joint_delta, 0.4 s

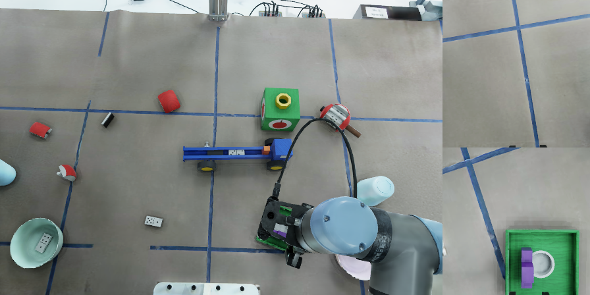R joints 15 -75 122 -94 100 8, 236 -197 97, 0 0 -100, 95 -32 0, 29. L joints -88 -81 -102 -88 -135 6, 417 822 226, -4 3 -100, -15 -99 -2, 26. Camera 195 -22 807, 35 0 -94, 2 -100 1

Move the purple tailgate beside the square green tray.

R498519454527498502499 L500500500500500500501
